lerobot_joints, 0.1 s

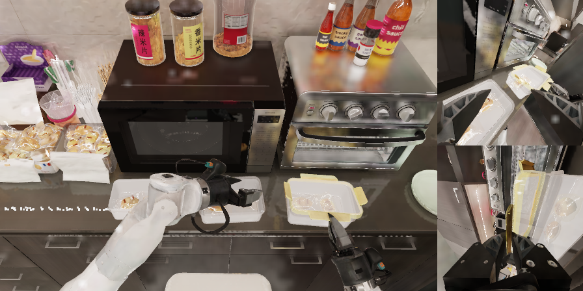R joints -124 -57 101 -104 112 16 40, 402 -298 112, 89 32 33, 35 -1 -94, 5. L joints 57 -67 -58 -114 -86 59 28, 465 -76 162, 47 -75 -46, -66 -65 38, 76. Camera 0 3 854, 66 1 -75, 2 -100 1
{"right_j1.pos": -123.7, "right_j2.pos": -56.8, "right_j3.pos": 101.5, "right_j4.pos": -104.1, "right_j5.pos": 111.7, "right_j6.pos": 15.7, "right_j7.pos": 39.7, "right_grip.pos": 7, "left_j1.pos": 57.5, "left_j2.pos": -66.9, "left_j3.pos": -58.3, "left_j4.pos": -113.9, "left_j5.pos": -86.2, "left_j6.pos": 59.3, "left_j7.pos": 28.1, "left_grip.pos": 100}

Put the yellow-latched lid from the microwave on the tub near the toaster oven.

{"right_j1.pos": -129.6, "right_j2.pos": -55.6, "right_j3.pos": 105.2, "right_j4.pos": -110.6, "right_j5.pos": 117.0, "right_j6.pos": 16.4, "right_j7.pos": 29.7, "right_grip.pos": 0, "left_j1.pos": 47.5, "left_j2.pos": -68.6, "left_j3.pos": -50.9, "left_j4.pos": -105.4, "left_j5.pos": -93.1, "left_j6.pos": 59.4, "left_j7.pos": 29.2, "left_grip.pos": 100}
